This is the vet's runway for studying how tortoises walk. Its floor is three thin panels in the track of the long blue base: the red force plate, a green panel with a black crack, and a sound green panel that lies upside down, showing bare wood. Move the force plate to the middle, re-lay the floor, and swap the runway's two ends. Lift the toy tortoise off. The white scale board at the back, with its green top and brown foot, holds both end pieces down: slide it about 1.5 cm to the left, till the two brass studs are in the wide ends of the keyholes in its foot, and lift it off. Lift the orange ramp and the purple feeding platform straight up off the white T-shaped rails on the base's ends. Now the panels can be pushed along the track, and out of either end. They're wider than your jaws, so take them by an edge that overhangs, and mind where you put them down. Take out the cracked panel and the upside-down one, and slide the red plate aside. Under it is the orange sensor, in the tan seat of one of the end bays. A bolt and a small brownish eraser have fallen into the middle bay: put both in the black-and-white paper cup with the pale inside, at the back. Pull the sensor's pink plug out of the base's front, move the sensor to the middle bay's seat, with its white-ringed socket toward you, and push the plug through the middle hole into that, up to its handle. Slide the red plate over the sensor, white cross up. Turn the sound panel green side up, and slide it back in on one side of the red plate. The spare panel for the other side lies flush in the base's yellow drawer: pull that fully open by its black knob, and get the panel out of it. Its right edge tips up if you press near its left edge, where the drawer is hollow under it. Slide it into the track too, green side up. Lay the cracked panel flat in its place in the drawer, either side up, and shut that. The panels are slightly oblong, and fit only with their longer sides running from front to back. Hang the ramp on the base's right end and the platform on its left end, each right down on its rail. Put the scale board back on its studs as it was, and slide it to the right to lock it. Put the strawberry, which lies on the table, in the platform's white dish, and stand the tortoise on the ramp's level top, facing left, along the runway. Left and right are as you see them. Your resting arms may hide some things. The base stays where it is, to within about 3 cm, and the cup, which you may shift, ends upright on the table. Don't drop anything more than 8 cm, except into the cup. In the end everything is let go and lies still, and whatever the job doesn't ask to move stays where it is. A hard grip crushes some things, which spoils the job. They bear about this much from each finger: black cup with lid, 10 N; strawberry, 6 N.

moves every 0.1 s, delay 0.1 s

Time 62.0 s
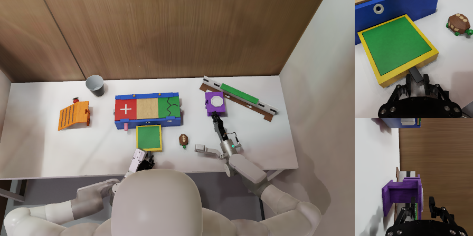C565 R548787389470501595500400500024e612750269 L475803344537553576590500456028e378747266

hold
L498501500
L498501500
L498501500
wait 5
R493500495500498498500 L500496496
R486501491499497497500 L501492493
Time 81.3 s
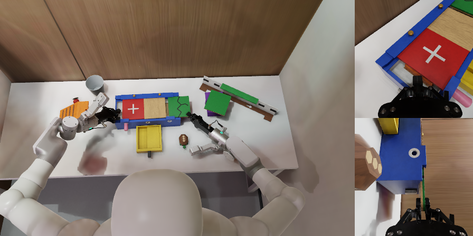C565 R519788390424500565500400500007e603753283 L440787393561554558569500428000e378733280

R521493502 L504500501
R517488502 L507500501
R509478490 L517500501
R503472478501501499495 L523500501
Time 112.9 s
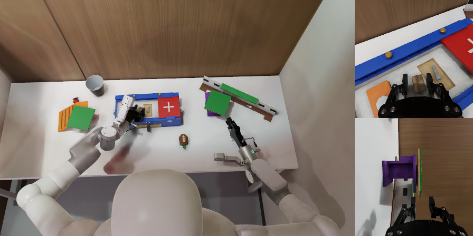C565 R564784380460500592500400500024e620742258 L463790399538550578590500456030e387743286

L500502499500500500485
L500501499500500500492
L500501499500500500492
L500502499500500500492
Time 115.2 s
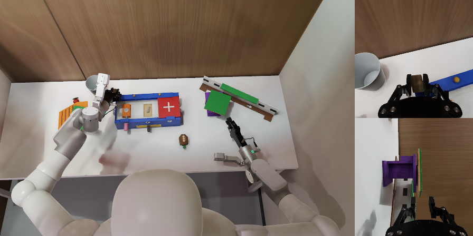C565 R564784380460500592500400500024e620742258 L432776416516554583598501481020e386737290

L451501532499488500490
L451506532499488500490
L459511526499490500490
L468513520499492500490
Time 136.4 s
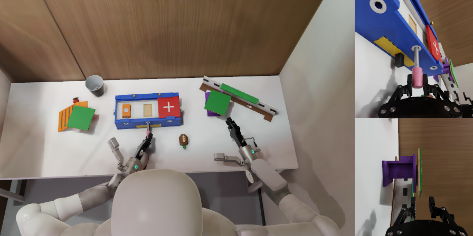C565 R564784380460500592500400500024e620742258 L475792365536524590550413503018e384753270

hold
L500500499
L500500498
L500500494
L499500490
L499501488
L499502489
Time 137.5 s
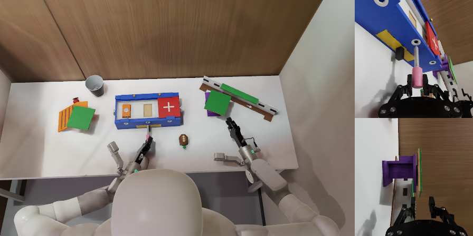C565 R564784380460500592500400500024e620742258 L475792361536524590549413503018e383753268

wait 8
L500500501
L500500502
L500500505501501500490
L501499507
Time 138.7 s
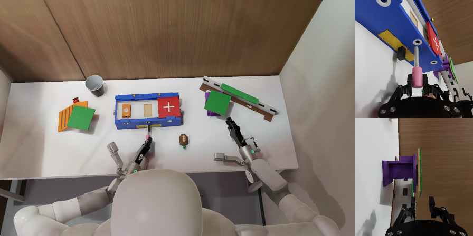C565 R564784380460500592500400500024e620742258 L475793361537524590550413503018e383753268

L500499507500501500490
L501498507
L500498508
L500498507
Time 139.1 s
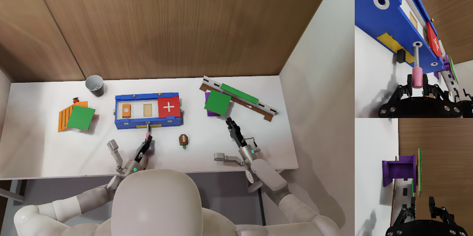C565 R564784380460500592500400500024e620742258 L475793363538524589550414502018e383753268

L501498506
L501498507
L500498507
L499500507
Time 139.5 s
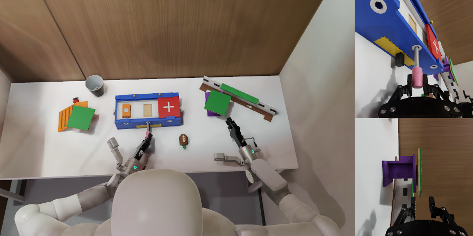C565 R564784380460500592500400500024e620742258 L475793365538524589550413502018e383753269

L499500508
L499500508
L499500508
L499500509
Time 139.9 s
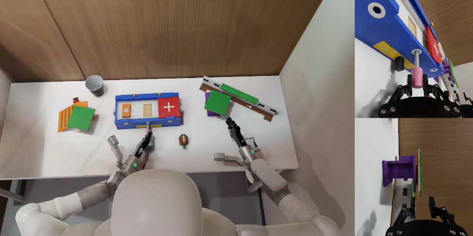C565 R564784380460500592500400500024e620742258 L475792368538524589550413502018e384753270

L499500508
L499500506
L499500505
L500500504
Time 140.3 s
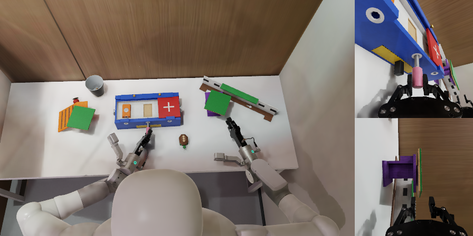C565 R564784380460500592500400500024e620742258 L475792370538524589550413502018e384753271

L500500502
hold
hold
L500500501500500500514
L500500501500500500513
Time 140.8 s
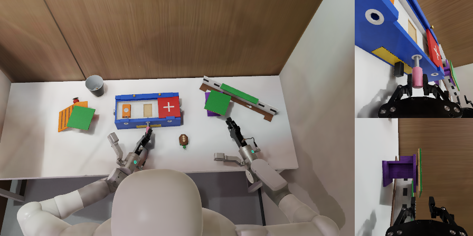C565 R564784380460500592500400500024e620742258 L475792371538524589550413502018e385753271

L500500501500500500511
hold
hold
hold
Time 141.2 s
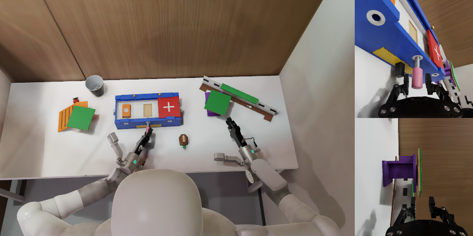C565 R564784380460500592500400500024e620742258 L474793371538524590550413502029e384753271

hold
L499496497
L497492494
L491483492500499504500
L487477491501499507500
L481472502503498518524
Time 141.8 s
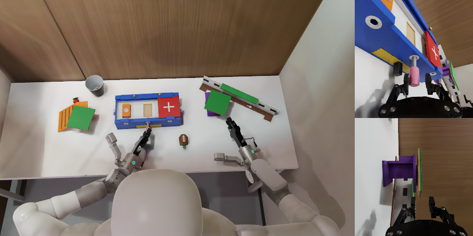C565 R564784380460500592500400500024e620742258 L472788369536525590553415502029e382750271

L474475513503496529524
L472477522502497534516
L471485526500498536500
L469490528498499537500
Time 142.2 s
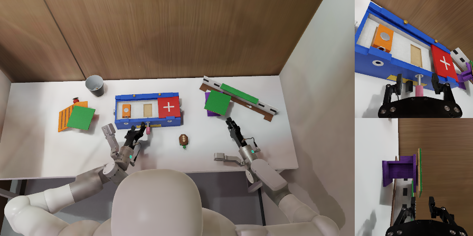C565 R564784380460500592500400500024e620742258 L461781374520537591583445504053e380742276

L470494528496500536500
L474501525495501530500
L478508522495501525500
L486513514496500515500
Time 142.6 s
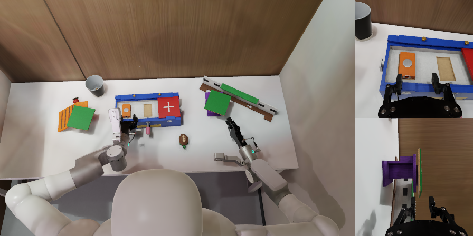C565 R564784380460500592500400500024e620742258 L450781384500548588599489506053e382736284

L494513507498500507500
L498509502499500503500
L499503500
hold
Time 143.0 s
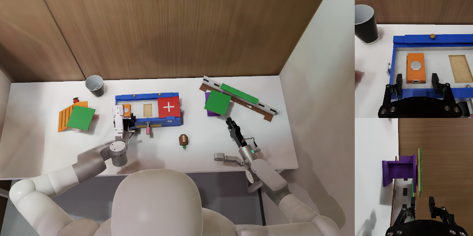C565 R564784380460500592500400500024e620742258 L447785387495550586600500506053e384735288

hold
L499503502
L499505505
L499509512
L499511516
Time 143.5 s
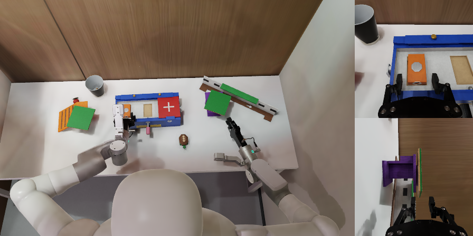C565 R564784380460500592500400500024e620742258 L447786388495550586600500506053e385736288

L498511515
L499510513
L499507509
L499506505
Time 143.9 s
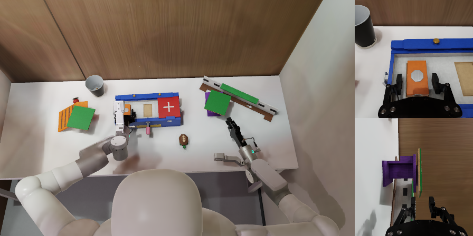C565 R564784380460500592500400500024e620742258 L447789394495549587600500506053e387737290

L499506502499500500474
L500504499499500500474
L501504498499500500482
L501504498499500500492
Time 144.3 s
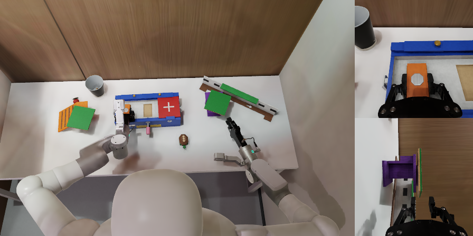C565 R564784380460500592500400500024e620742258 L446790396495549587600500506036e388737291

L501503498499500500492
L501503498499500500492
L501504498
L501504498
L501503498
L501503498
L501504498
L501504498
L501503498
L501503498
L501504498
L501504498
L501503498
L501503498
L501504498
L501504498
L501503498
L501503498
L501504498
L501504498
L501503498
L501503498
L501504498
L501504498
L501503498
L501503498
L501504498
L501501498
L501497498
L507492499
L513489500
L528489502
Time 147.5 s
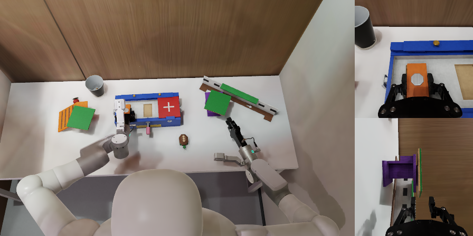C565 R564784380460500592500400500024e620742258 L448788395494551586600500507036e389737292

L538493503
L544496504
L543498504501500500490
L536500503
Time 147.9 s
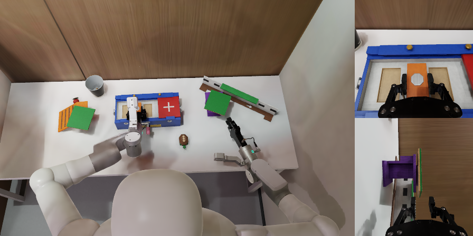C565 R564784380460500592500400500024e620742258 L462786396494550586600500507036e397739298

L528503502
L513505502
L505506500
L500504500
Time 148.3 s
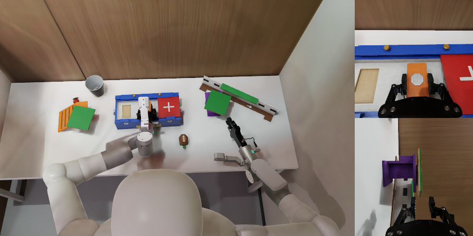C565 R564784380460500592500400500024e620742258 L471787397494550587600500507036e405741302

L501502500
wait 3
L501501500
L501503500
L501505500
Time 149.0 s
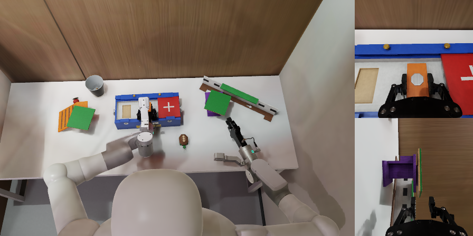C565 R564784380460500592500400500024e620742258 L471788397494550587600500507036e405742302

L500505500
L500505500
L500504500
L501503500
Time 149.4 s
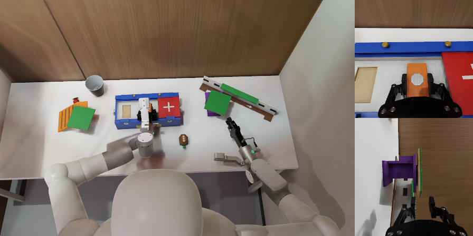C565 R564784380460500592500400500024e620742258 L471789397494550587600500507036e405742302

hold
hold
hold
hold
L500501499501500500517
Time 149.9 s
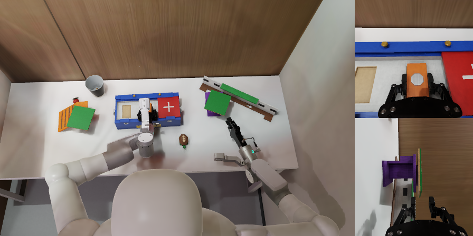C565 R564784380460500592500400500024e620742258 L471790397494549587600500507036e406743302

L500501499500500500517
L500501499500501500513
hold
L498499501
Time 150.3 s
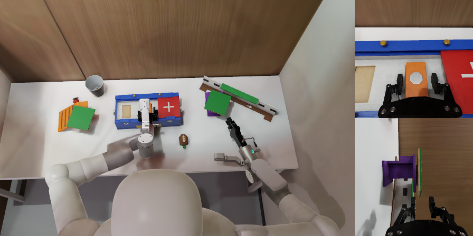C565 R564784380460500592500400500024e620742258 L472790397495549587600500506051e406743302

hold
hold
L499494497
L499488494
L500477482500500497500
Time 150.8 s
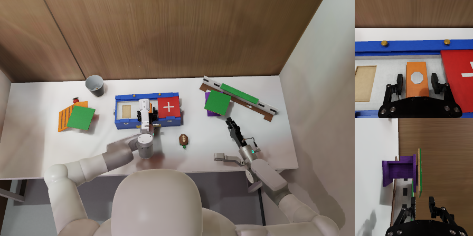C565 R564784380460500592500400500024e620742258 L472789396495549587600500506051e404742302

L501469472501499494500
L501476457501500488481
L502488445501501483481
L499511441500500482487
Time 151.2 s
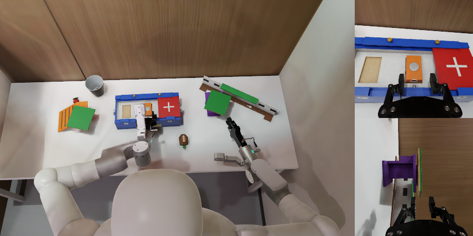C565 R564784380460500592500400500024e620742258 L472780383501548588599488506041e397742297

L501525443500500483500
L500529458498501488500
L500524472497501493500
L499510488499500497500
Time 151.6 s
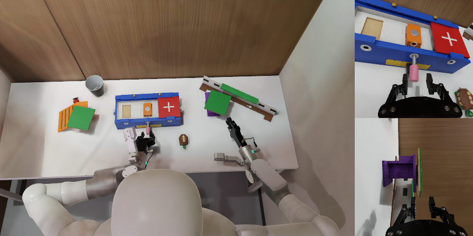C565 R564784380460500592500400500024e620742258 L473787364511547588594467506033e389747285

L500504495
hold
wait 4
L500502503
L500503506
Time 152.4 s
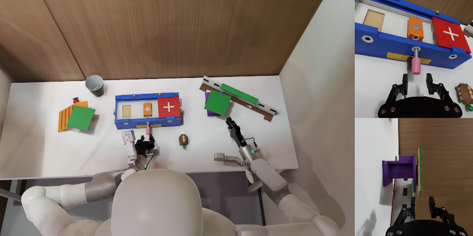C565 R564784380460500592500400500024e620742258 L472789362512547587594466506033e388747284

L501506513
L502508517
L501508518
L501507515
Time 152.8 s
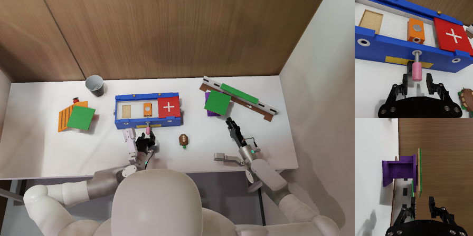C565 R564784380460500592500400500024e620742258 L473792367512547588594466506033e389748285

L502505511
L502503507
L501501503500499500467
L500500501500499500467
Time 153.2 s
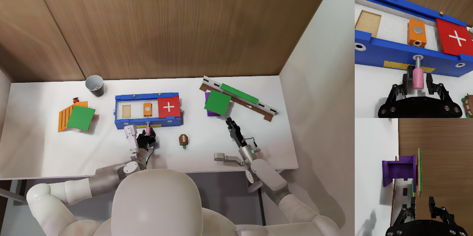C565 R564784380460500592500400500024e620742258 L473794371512547588594466506027e391749286

L501499501500500500479
L500500501500500500483
L500500501500500500483
L500500501500500500483
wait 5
L500499500499500500490
L500499501498500500490
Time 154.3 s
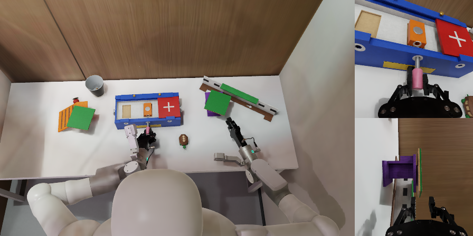C565 R564784380460500592500400500024e620742258 L473793371511547588594466506018e391749286

L500498502497501500490
L500499504
L499499506
L499499507
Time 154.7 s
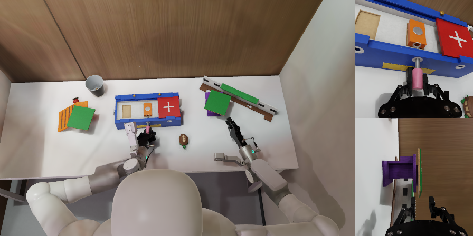C565 R564784380460500592500400500024e620742258 L473793372512550586594466506018e391748287

L500499507
L500500507
L499500508
L499500507
